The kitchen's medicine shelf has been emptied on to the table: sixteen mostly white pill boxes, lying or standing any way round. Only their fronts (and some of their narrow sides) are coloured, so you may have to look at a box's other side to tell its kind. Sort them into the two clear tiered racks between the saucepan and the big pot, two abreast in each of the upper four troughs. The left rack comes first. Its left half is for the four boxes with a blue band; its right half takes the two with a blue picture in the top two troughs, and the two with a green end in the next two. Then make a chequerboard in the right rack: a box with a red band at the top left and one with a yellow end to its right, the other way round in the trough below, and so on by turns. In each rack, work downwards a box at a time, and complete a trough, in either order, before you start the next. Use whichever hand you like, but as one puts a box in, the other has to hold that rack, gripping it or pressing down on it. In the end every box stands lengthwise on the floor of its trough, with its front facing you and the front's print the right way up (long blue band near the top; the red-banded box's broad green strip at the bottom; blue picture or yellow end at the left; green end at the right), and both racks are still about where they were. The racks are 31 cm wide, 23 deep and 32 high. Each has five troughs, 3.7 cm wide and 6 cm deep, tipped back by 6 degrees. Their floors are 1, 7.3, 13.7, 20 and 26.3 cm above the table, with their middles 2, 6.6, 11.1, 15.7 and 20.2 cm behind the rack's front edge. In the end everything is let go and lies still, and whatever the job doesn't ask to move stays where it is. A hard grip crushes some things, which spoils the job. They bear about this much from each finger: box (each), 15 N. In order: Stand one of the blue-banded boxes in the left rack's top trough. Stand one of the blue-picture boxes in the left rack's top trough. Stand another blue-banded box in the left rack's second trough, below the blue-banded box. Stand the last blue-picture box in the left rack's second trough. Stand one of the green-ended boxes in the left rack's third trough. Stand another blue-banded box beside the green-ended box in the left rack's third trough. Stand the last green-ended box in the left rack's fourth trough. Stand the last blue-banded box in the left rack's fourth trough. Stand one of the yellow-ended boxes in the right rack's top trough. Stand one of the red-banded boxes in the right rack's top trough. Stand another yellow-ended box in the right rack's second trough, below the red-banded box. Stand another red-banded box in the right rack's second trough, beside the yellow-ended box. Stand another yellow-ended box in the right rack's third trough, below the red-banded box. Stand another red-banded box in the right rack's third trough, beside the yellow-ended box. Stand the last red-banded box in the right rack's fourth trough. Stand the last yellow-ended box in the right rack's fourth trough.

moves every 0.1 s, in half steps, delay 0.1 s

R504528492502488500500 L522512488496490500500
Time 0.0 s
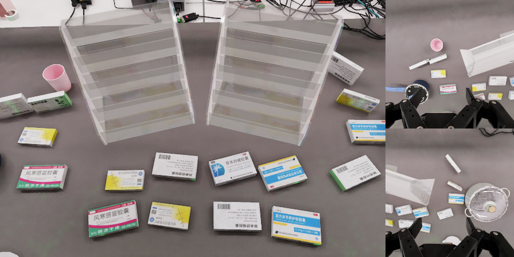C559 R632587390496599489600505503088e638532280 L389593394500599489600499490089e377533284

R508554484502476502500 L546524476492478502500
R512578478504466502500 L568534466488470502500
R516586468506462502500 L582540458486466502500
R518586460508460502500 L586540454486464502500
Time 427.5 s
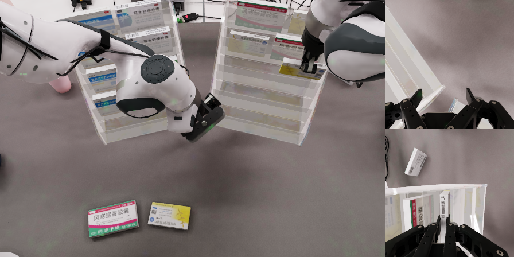C559 R575641382509596527474529408013e628530272 L508689369528594521423535446089e402564318

R488532516 L502518500
R488528516 L502518500
R488528516 L502518500
R488528514 L502518500
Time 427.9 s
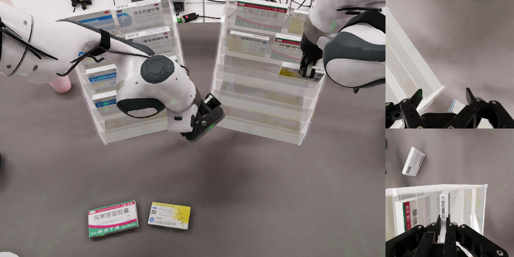C559 R575644382509596527474529408013e628531273 L508689369528594521423535446089e402564318

R486532514 L502518500
R486528514 L502518500
R486524514 L502518500
R488518514 L502518500
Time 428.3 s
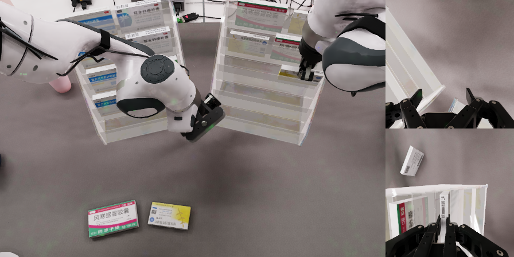C559 R575646382509596527474529408013e628531274 L508689369528594521423535446089e402564318

R488514514 L502518500
R488512514 L502518500
R488512514 L502518500
R490512512 L502518500
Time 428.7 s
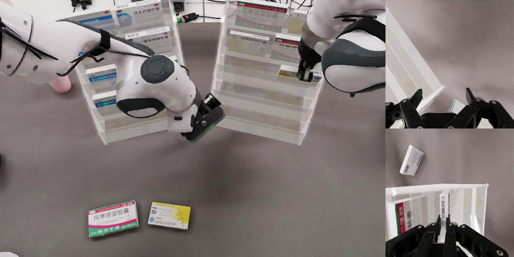C559 R574647383508596528474529408013e628531275 L508689369528594521423535446089e402564318

R492510510 L502518500
R494504508 L502518500
R496500506 L502518500
R498494506 L502518500
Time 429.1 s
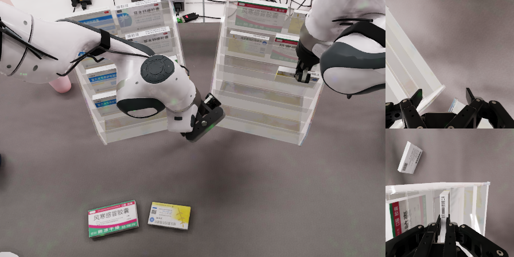C559 R574649383507596528474529408013e627532276 L508689369528594521423535446089e402564318

R498494504 L502518500
R498496502 L502518500
L502518500
L502518500
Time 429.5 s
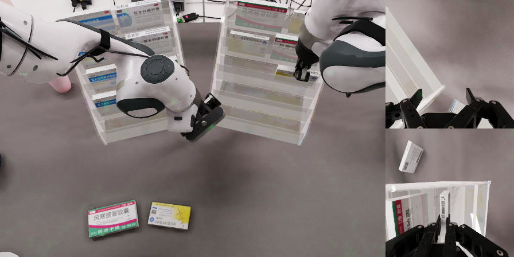C559 R573648384507596528474529408013e627532276 L508689369528594521423535446089e402564318

L502518500
L502518500
R502500500500500498507 L502518500
R502500500500500498507 L502518500
R502500498500500500507 L502518500
L502518500
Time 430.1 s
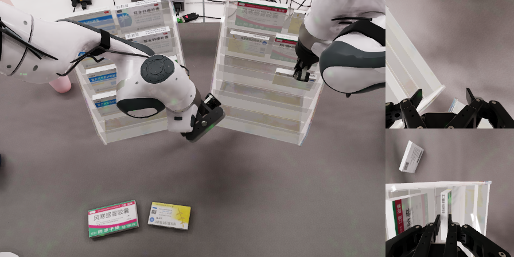C559 R573648384507596529474530408020e627532277 L508689369528594521423535446089e402564318

L502518500
L502518500
L502518500
L502518500
L502518500
L502518500
L502518500
L502518500
R506464484498494498500 L502518500
R512428470496486496500 L502518500
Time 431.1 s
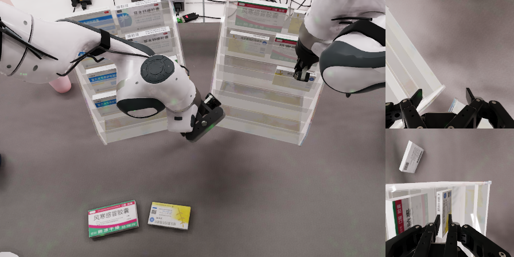C559 R573648384508596528474529408020e628531275 L508689369528594521423535446089e402564318

R532424460494472492500 L502518500
R550428456492460490500 L502518500
R566452452492452490500 L502518500
R576478452492450490500 L502518500
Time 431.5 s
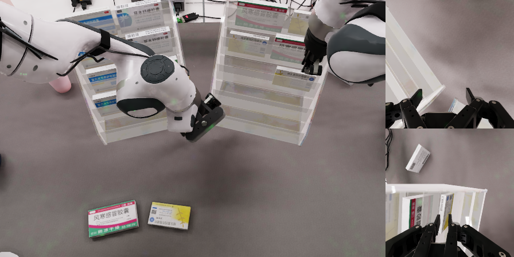C559 R578638380508596526492527404020e630530268 L508689369528594521423535446089e402564318

R582494452490448490500 L502518500
R580498452490448490500 L502518500
R578500454490448492500 L502518500
R576498456492448492500 L502518500
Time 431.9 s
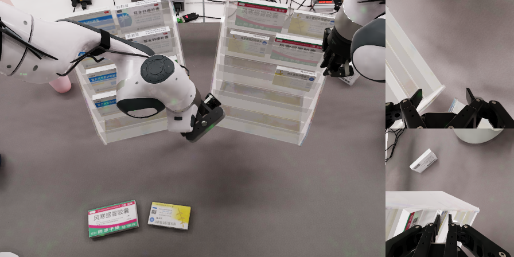C559 R590638376508597523519521404020e633529260 L508689369528594521423535446089e402564318

R576500460492448492500 L502518500
R574502466492448494500 L502518500
R570508476492448494500 L502518500
R568512486492446496500 L502518500
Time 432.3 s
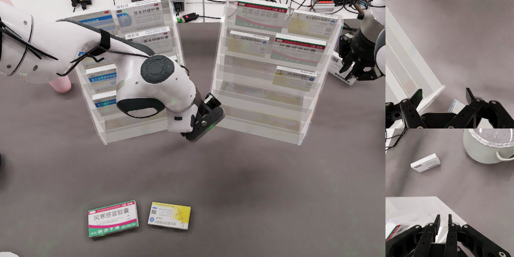C559 R603639373509597520545514412020e636529256 L508689369528594521423535446089e402564318

R562518502492446496500 L502518500
R556522516492446498500 L502518500
R546524530492446498500 L502518500
R538532544492446498500 L502518500
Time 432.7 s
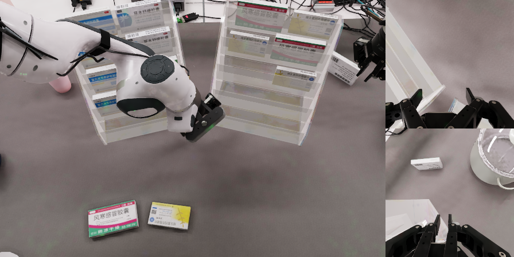C559 R615642373509598517568507427020e637529257 L508689369528594521423535446089e402564318

R530536558492446498500 L502518500
R524538570492446498500 L502518500
R520538580492448498500 L502518500
R518538584492448498500 L502518500
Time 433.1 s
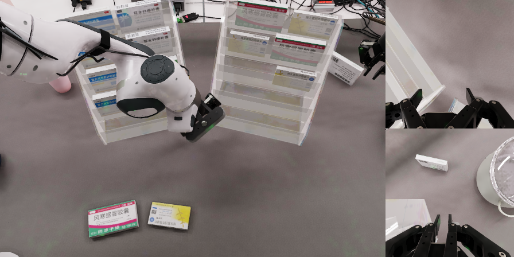C559 R621646379508599515584502445020e638529263 L508689369528594521423535446089e402564318

R514536588492446500500 L502518500
R514536588492446500500 L502518500
R514534590494446498500 L502518500
R514534590494448498500 L502518500
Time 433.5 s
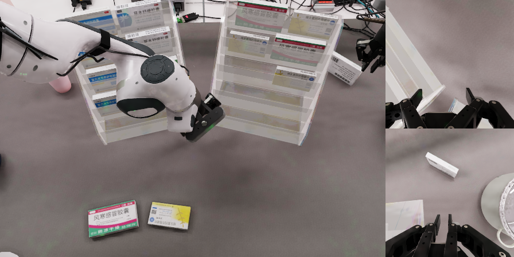C559 R625651390506599512596497473020e636531277 L508689369528594521423535446089e402564318

R514536590492448498500 L502518500
R514536588492446500500 L502518500
R516536586492446500500 L502518500
R516536584492446500500 L502518500
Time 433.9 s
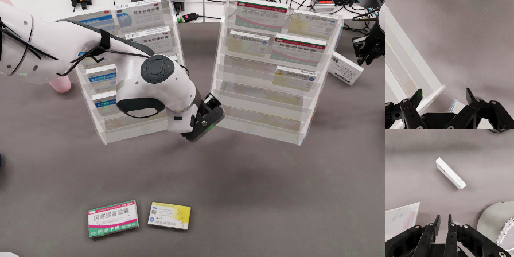C559 R628656400506599510600495497020e635535287 L508689369528594521423535446089e402564318

R514536584490448500500 L502518500
R510536582490448500500 L502518500
R510538582490446500500 L502518500
R508540582492446502500 L502518500
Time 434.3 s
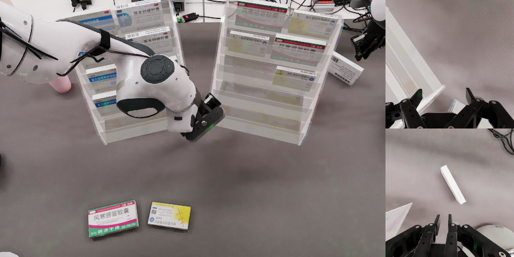C559 R632661411506600507596493528020e634541300 L508689369528594521423535446089e402564318

R504530562494462502500 L502518500
R502530558494466504500 L502518500
R502526550494468504500 L502518500
R500524548496468504500 L502518500
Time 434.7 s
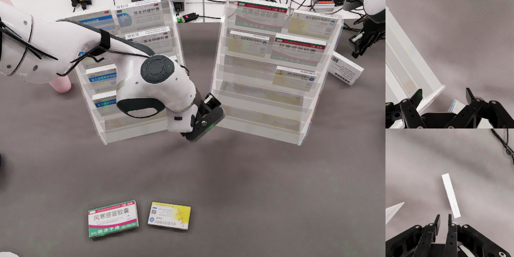C559 R634666419505600505588493547020e635547308 L508689369528594521423535446089e402564318

R498516540496476504500 L502518500
R498518532496478504500 L502518500
R496518528496480504500 L502518500
R496518524498480504500 L502518500
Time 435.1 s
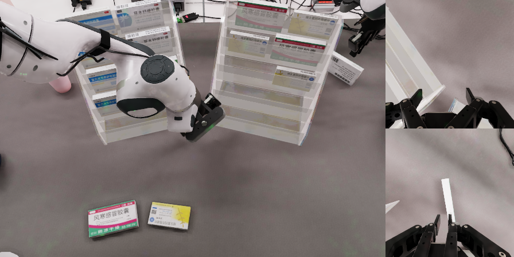C559 R635669423505600503582494556020e636551313 L508689369528594521423535446089e402564318

R496518524498482504500 L502518500
R498518522498484502500 L502518500
R498516522498484502500 L502518500
R498516522498484502500 L502518500
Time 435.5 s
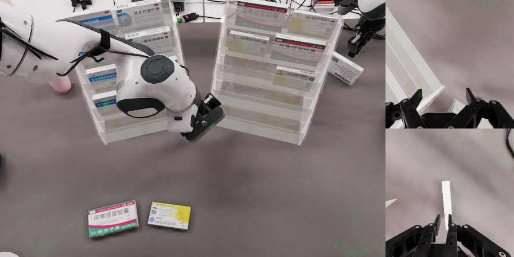C559 R635672425504600503578495562020e636553315 L508689369528594521423535446089e402564318

R498512518498486502500 L502518500
R498508514498490502500 L502518500
R498504512500494502500 L502518500
R498500510 L502518500
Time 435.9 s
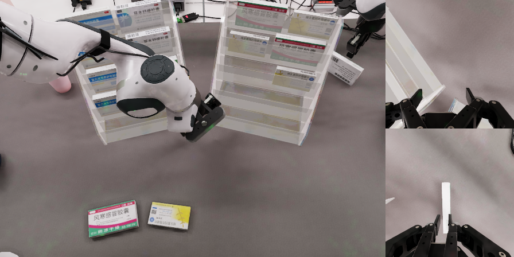C559 R635673426504600502576496565020e636555316 L508689369528594521423535446089e402564318

R498498508 L502518500
R498498508 L502518500
R498500508 L502518500
R498502506 L502518500
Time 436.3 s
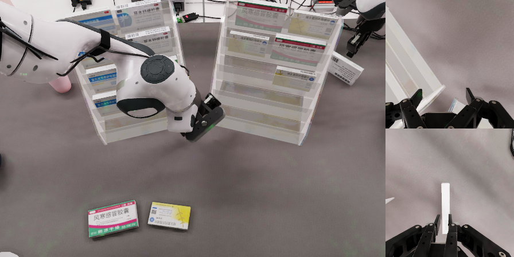C559 R635673427504600503575495567020e637555317 L508689369528594521423535446089e402564318

R496502504 L502518500
R496502502 L502518500
L502518500
L502518500
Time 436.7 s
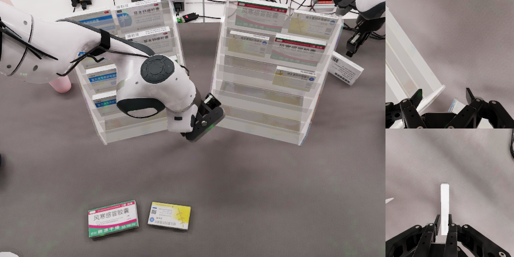C559 R635673427503600503574496567020e637555317 L508689369528594521423535446089e402564318

L502518500
L502518500
L502518500
L502518500
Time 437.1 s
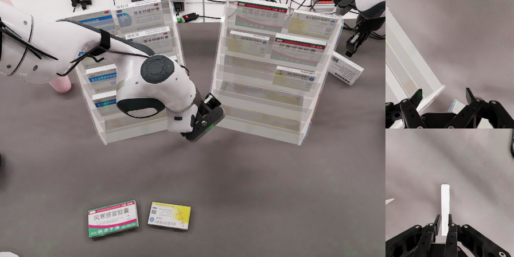C559 R634673428503600503574496567020e637556317 L508689369528594521423535446089e402564318

R498516500498500500529 L502518500
R496534504498500500529 L502518500
R496532504500500500528 L502518500
R498538508500500500516 L502518500
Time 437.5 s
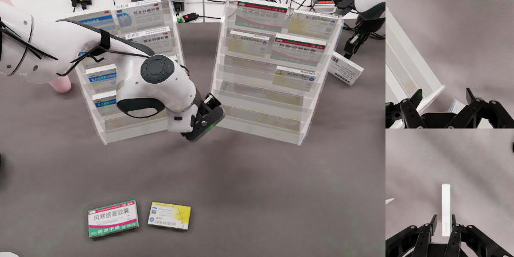C559 R634676427503600501574497567046e637557318 L508689369528594521423535446089e402564318

R498538510 L502518500
R498536512 L502518500
R498526514 L502518500
R498524512 L502518500
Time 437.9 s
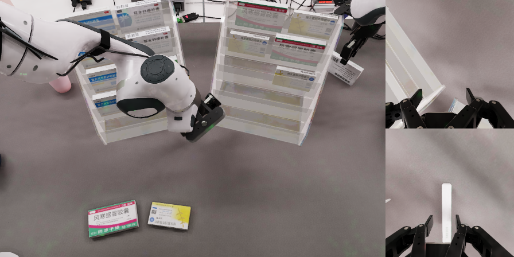C559 R634681427503600500574498567049e637559320 L508689369528594521423535446089e402564318

R500520512 L502518500
R500520512 L502518500
R500522512 L502518500
R500522512 L502518500
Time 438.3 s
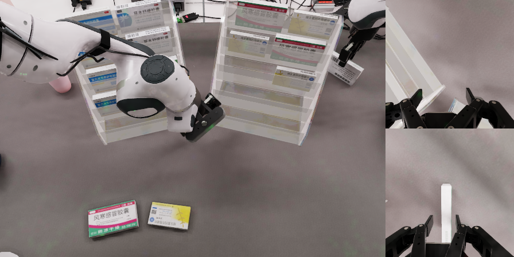C559 R634684427503600500574498567049e637560321 L508689369528594521423535446089e402564318

R500522512 L502518500
R500516512 L502518500
R500510510 L502518500
R500504510 L502518500
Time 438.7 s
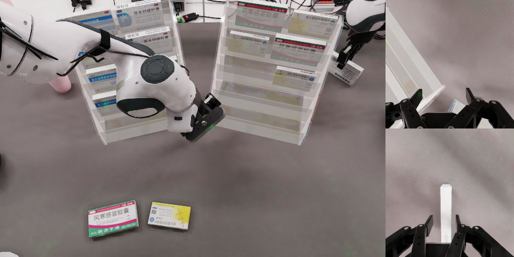C559 R634686427503600500574498567049e636561322 L508689369528594521423535446089e402564318

R502502510 L502518500
R502502510 L502518500
R502502510 L502518500
R502504506 L502518500
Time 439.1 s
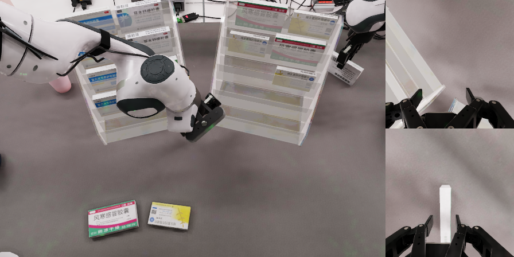C559 R634686428503600501574498567049e636562322 L508689369528594521423535446089e402564318

R502504504 L502518500
L502518500
L502518500
L502518500
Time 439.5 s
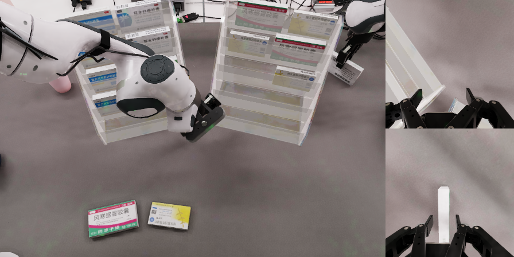C559 R634686428502600502574497567049e637562322 L508689369528594521423535446089e402564318

L502518500
L502518500
R500498498500502500469 L502518500
R500498498500502500469 L502518500
R500498498500502500469 L502518500
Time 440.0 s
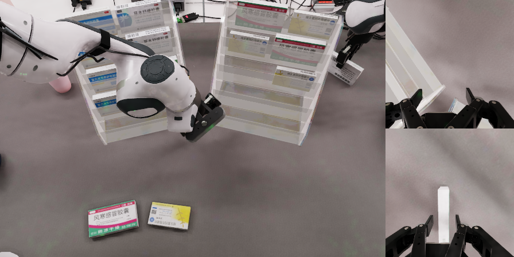C559 R634686429502600502574497567033e637562322 L508689369528594521423535446089e402564318

R500498498500500500485 L502518500
L502518500
L502518500
L502518500
L502518500
L502518500
L502518500
L502518500
L502518500
L502518500
L502518500
L502518500
R500476496500506500500 L502518500
R500454496500510500500 L502518500
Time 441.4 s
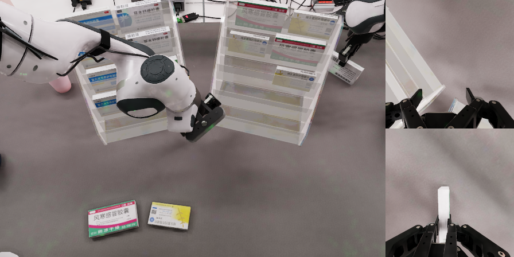C559 R634686429502600502575497566018e637561322 L508689369528594521423535446089e402564318

R492424478502522500500 L502518500
R484402456502532500500 L502518500
R472392420500538500500 L502518500
R460392392500540500500 L502518500
